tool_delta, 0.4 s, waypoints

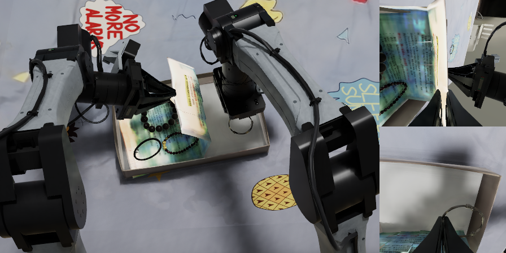R 54 777 380, 2 100 -5, 27 -5 -96, 3. L -76 737 400, 88 45 13, 43 -89 17, 8. Camera 1122, -4 91 41, 100 5 0

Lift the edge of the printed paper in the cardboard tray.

R485497537500499501497 L489524491496500505494
